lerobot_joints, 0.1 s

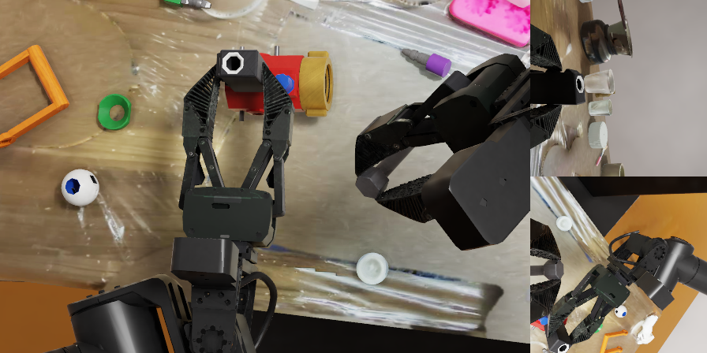R joints -96 -68 143 -118 -5 -21 23, 204 -117 183, -20 68 -70, 76 56 33, 24. L joints 2 19 -70 -73 3 -27 69, 314 22 100, 99 -2 -10, -3 -99 -12, 39. Camera 146 -210 901, 8 25 -96, 2 -97 -25
{"right_j1.pos": -96.2, "right_j2.pos": -67.7, "right_j3.pos": 142.7, "right_j4.pos": -118.4, "right_j5.pos": -5.1, "right_j6.pos": -20.6, "right_j7.pos": 23.4, "right_grip.pos": 25, "left_j1.pos": 1.9, "left_j2.pos": 18.5, "left_j3.pos": -70.2, "left_j4.pos": -73.3, "left_j5.pos": 3.0, "left_j6.pos": -27.2, "left_j7.pos": 68.5, "left_grip.pos": 42}

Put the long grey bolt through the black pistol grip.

{"right_j1.pos": -92.4, "right_j2.pos": -66.3, "right_j3.pos": 141.4, "right_j4.pos": -112.8, "right_j5.pos": -11.5, "right_j6.pos": -27.4, "right_j7.pos": 18.9, "right_grip.pos": 0, "left_j1.pos": 1.9, "left_j2.pos": 18.5, "left_j3.pos": -70.2, "left_j4.pos": -73.3, "left_j5.pos": 3.0, "left_j6.pos": -27.2, "left_j7.pos": 68.5, "left_grip.pos": 0}
